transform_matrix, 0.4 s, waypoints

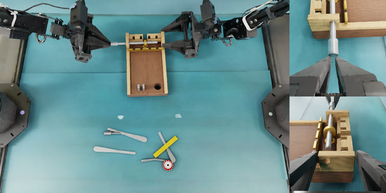R 258 -64 51, -5 99 -14, 100 5 -1, 45. L 237 129 47, 3 -82 -57, -100 -4 -1, 4. Camera -134 -1 685, 28 1 -96, 1 -100 0
right matrix: 0.003 0.999 -0.048 0.258 0.137 0.047 0.989 -0.064 0.991 -0.009 -0.137 0.051; gripper: 0.045
left matrix: 0.016 -0.999 0.033 0.237 -0.574 -0.036 -0.818 0.129 0.819 -0.006 -0.574 0.047; gripper: 0.004

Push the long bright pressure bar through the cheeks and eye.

right matrix: 0.003 0.999 -0.047 0.258 0.138 0.047 0.989 -0.064 0.990 -0.010 -0.138 0.051; gripper: 0.000
left matrix: 0.024 -0.999 0.033 0.237 -0.572 -0.041 -0.819 0.117 0.820 0.001 -0.573 0.048; gripper: 0.003
